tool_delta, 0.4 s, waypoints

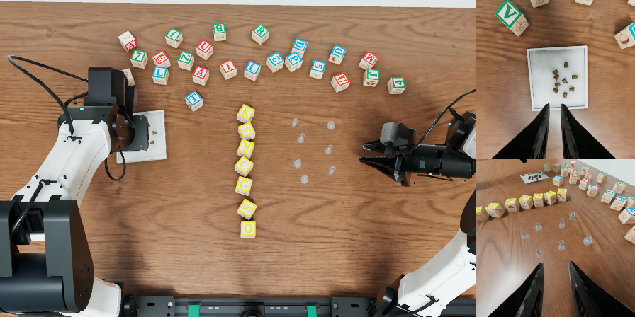R 282 798 299, -84 47 28, 31 0 95, 31. L -213 801 335, -1 95 32, 100 -1 4, 17. Camera 877, 2 94 34, 100 -2 0

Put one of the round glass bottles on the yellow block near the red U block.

R500513505502500499515 L503504502495494517499
